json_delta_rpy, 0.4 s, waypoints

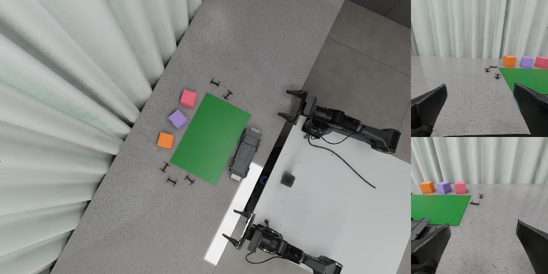R 197 -271 102, 98 7 -18, 7 -100 0, 99. L 185 296 94, 100 3 -1, 3 -100 2, 99. Camera 364 188 1327, 6 -14 -99, -89 -45 1

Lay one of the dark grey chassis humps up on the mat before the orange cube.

{"right": {"position": {"x": 30.3, "y": 65.1, "z": 21.3}, "rotation": {"roll": -15.6, "pitch": 26.2, "yaw": 20.5}, "grip": 0.95}}
